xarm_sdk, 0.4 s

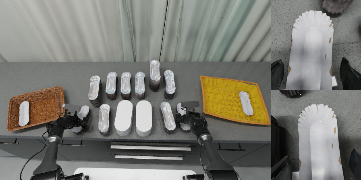R 329 -279 67, 57 3 -82, 4 -100 0, 74. L 318 310 67, 58 -12 -81, -21 -98 0, 74. Camera -106 -21 986, 56 2 -83, 0 -100 -2
right.set_servo_cartesian([329.1, -279.0, 66.9, -179.9, -34.9, 2.4])
right.set_gripper_position(639)
left.set_servo_cartesian([318.5, 309.7, 66.9, -179.9, -36.0, -12.3])
left.set_gripper_position(642)

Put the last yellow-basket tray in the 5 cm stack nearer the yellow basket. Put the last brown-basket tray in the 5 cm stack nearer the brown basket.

right.set_servo_cartesian([336.2, -293.3, 99.6, -180.6, -36.7, 2.7])
left.set_servo_cartesian([326.2, 324.0, 99.6, -178.4, -37.6, -11.9])
left.set_gripper_position(640)
